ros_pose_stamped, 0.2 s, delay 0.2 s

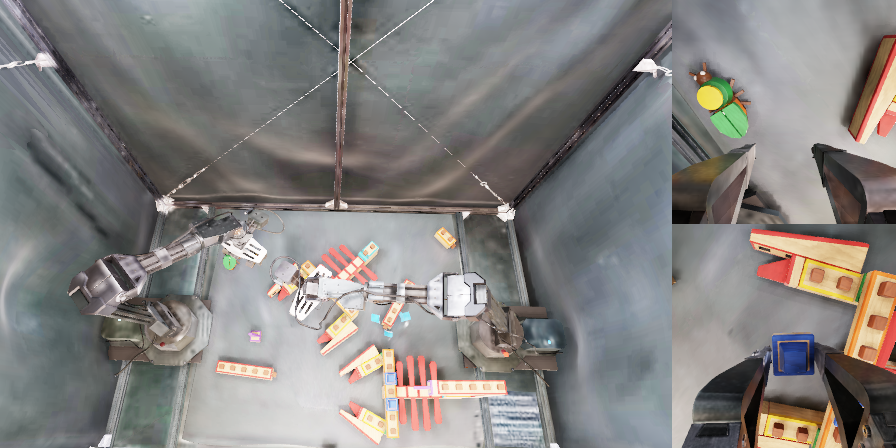R 86 92 114, 18 30 -94, 86 -52 0, 30. L 190 275 107, -3 2 -100, -47 -88 -1, 46. Camera -220 17 1235, 43 -1 -90, 2 -100 2
right_pose: {position: {x: 0.0862, y: 0.0921, z: 0.1137}, orientation: {x: -0.857, y: -0.484, z: -0.153, w: 0.088}}
right_gripper: {position: 0.0302}
left_pose: {position: {x: 0.1904, y: 0.2751, z: 0.1074}, orientation: {x: -0.971, y: 0.240, z: 0.016, w: 0.007}}
left_gripper: {position: 0.0463}

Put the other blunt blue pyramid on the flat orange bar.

right_pose: {position: {x: 0.1255, y: 0.0610, z: 0.1365}, orientation: {x: -0.889, y: -0.418, z: -0.169, w: 0.083}}
right_gripper: {position: 0.0000}
left_pose: {position: {x: 0.1905, y: 0.2751, z: 0.1075}, orientation: {x: -0.970, y: 0.241, z: 0.016, w: 0.007}}
left_gripper: {position: 0.0471}
